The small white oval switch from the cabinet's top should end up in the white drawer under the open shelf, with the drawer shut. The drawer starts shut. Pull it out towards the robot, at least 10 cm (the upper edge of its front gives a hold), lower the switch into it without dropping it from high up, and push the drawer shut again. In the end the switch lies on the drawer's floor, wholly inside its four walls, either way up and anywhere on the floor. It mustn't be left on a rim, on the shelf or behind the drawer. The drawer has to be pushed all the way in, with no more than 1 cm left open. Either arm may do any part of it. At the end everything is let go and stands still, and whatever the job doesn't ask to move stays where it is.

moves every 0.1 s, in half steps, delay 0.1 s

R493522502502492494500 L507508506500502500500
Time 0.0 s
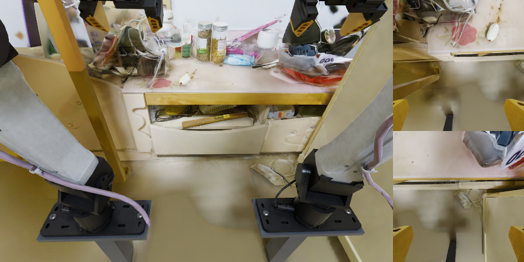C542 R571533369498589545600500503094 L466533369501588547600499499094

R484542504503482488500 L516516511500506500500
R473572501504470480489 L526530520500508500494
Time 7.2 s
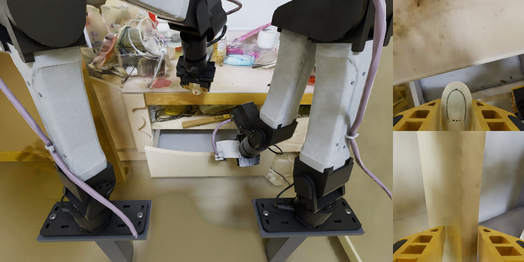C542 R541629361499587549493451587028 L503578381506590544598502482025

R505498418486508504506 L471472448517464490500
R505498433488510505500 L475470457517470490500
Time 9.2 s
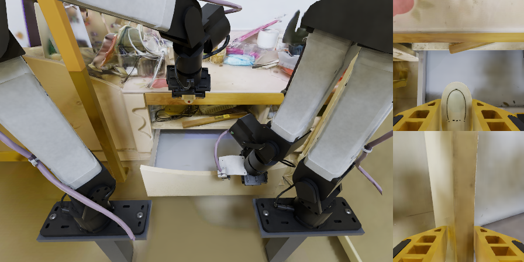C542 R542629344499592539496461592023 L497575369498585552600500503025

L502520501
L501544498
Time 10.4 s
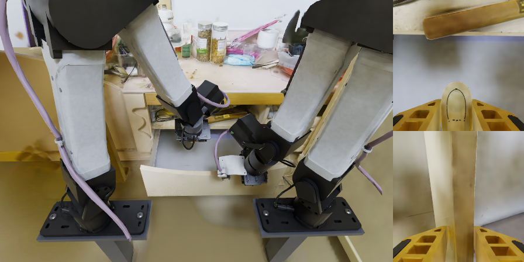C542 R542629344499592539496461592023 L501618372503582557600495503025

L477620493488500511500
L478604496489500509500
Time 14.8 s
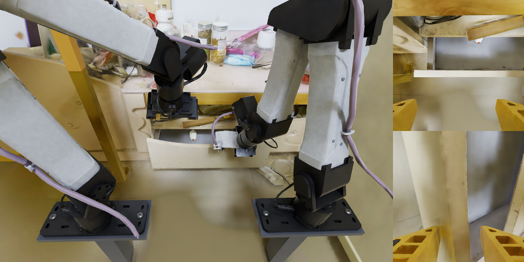C542 R541628376498581558498442581038 L486589365496587550600502504077

R497488589513498499500 L503466503506502495500
R499488570508498500500 L507472506506502495500
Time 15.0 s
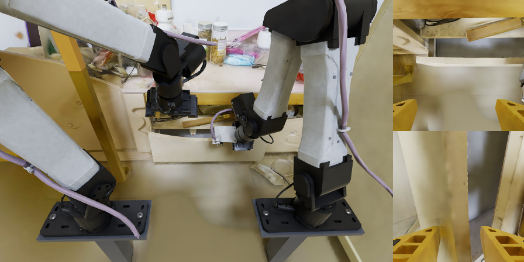C542 R541628383499579562498438579038 L486588365497587550600502504077

R500488558506498500500 L507472506506502493500
R500490542506498500500 L507474504506502493500
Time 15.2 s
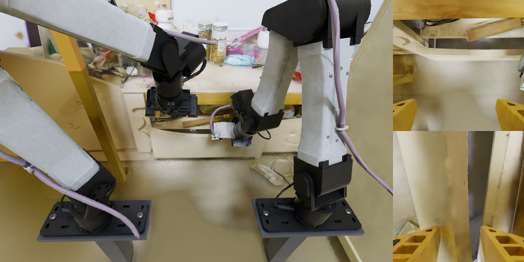C542 R541628388499578562497438578038 L486588365497587550600502503077

R501490534 L505474504506500493500
R501490525 L505478504506500495500
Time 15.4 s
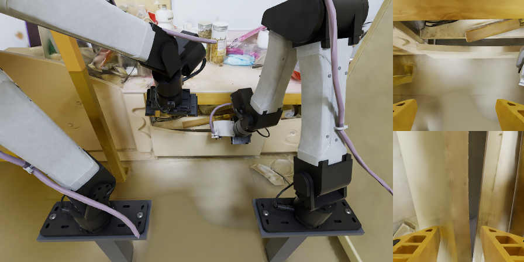C542 R540628390499578563497437578038 L486587365498586551600501503077

R500490521 L503486503
R501490519 L502494501
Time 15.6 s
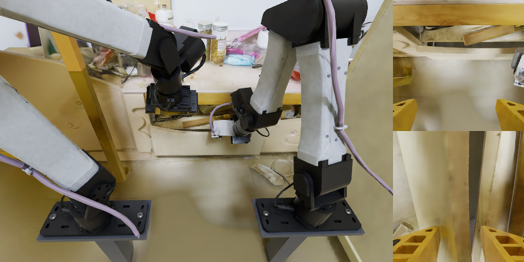C542 R540628390499578563496437578038 L487585366499585552600499503077

R501490519
R501490519
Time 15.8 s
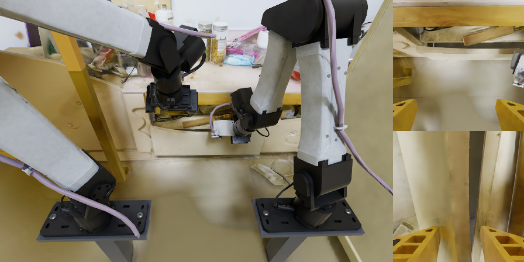C542 R540628391499578563496437578038 L487585366499585552600499503077

R501490519
R500490515
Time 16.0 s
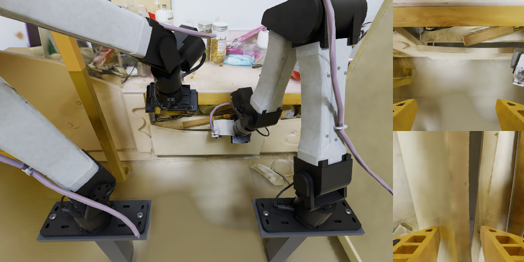C542 R540628391498578563496437578038 L487584366499585552600499503077

R499492510
R499492510
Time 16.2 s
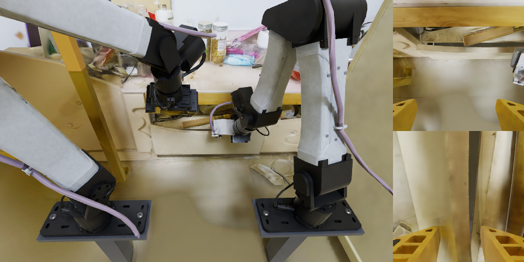C542 R540628392498578563496437578038 L487584366499585552600499503077

R499492510
R499492510
R499492510
R499492510
R499492510
R499492510
R499492510
R499492510
R501478498
R499466487
R503442461504500501509
R506424435504500501509
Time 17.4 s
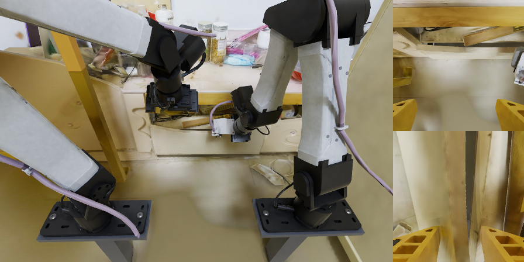C542 R540625392498577564496436577040 L487584366499585552600499503077

R514418402500502500520
R518428378496502499516
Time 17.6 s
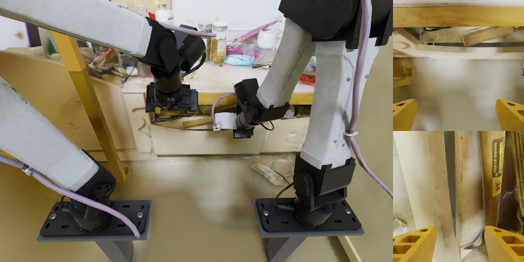C542 R541617388497575566497434575050 L487584366499585552600499503077

R519446389496504499516
R517460411500504500509
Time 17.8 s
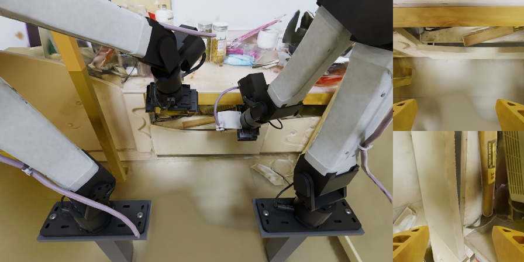C542 R542609380497576565496435576063 L487584366499585552600499503077

R513490439496506499500
R513512454494504498500
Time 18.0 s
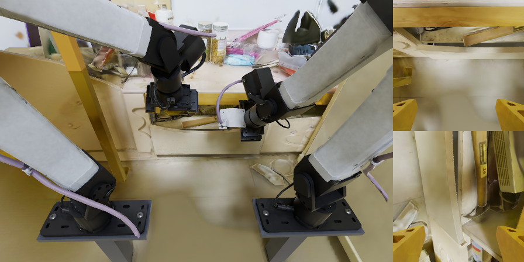C542 R542603375496574567496432574070 L487584366499585552600499503077

R512524464492504498500
R512528464490504497500
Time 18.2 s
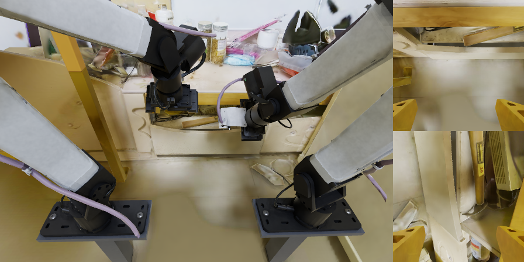C542 R542603375497574568497432574070 L487584366499585552600499503077

R512526466490504497500
R511526468490504497500
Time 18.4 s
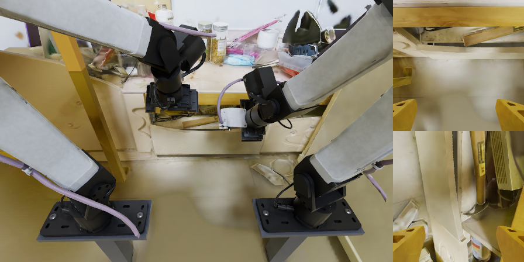C542 R543603374497574567497433574070 L487584366499585552600499503077

R507520475494502498500
R504510485
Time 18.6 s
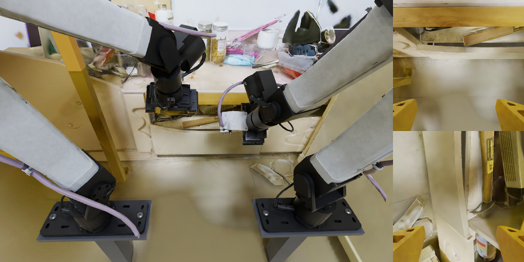C542 R544605372498576565497435576070 L487584366499585552600499503077

R502504492
hold
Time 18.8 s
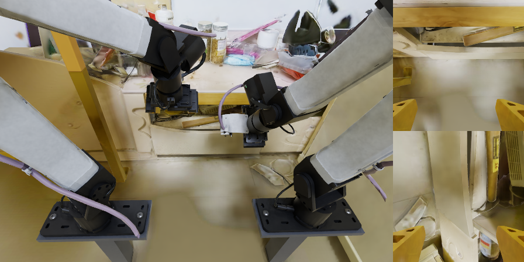C542 R544606371498576565497435576070 L487584366499585552600499503077

hold
hold
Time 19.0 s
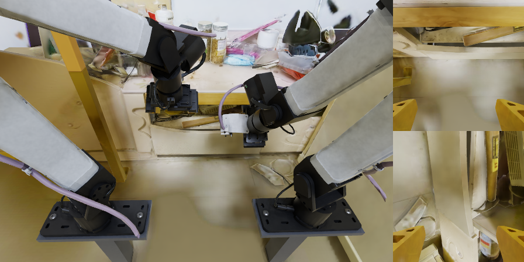C542 R544606371498576565497435576070 L487584366499585552600499503077

hold
hold
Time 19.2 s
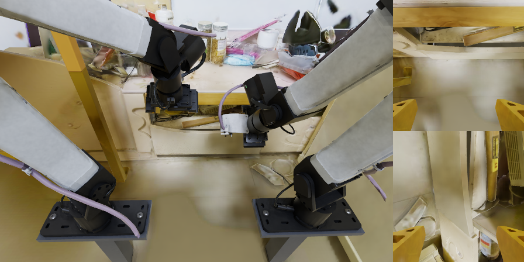C542 R544606371498576565497435576070 L487584366499585552600499503077

hold
hold
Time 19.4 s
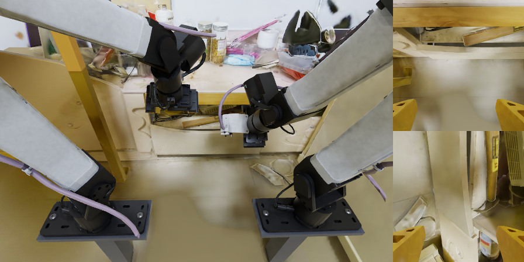C542 R544606371498576565497435576070 L487584366499585552600499503077

hold
hold
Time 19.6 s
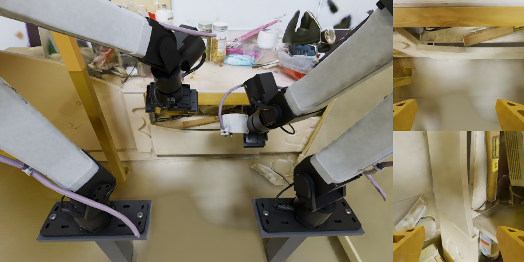C542 R544606371498576565497435576070 L487584366499585552600499503077

hold
hold
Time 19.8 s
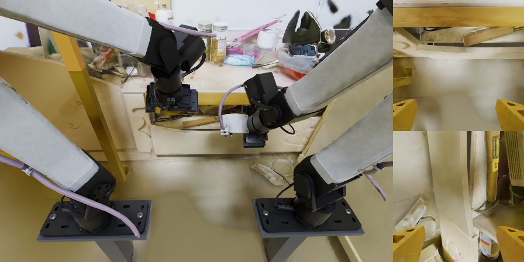C542 R544606371498576565497435576070 L487584366499585552600499503077

hold
hold
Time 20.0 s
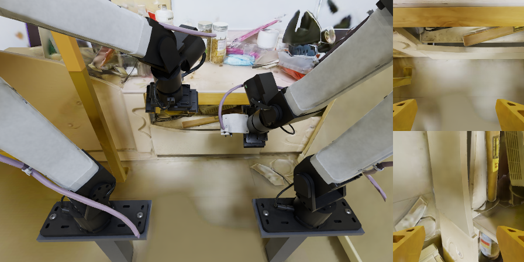C542 R544606371498576565497435576070 L487584366499585552600499503077

done
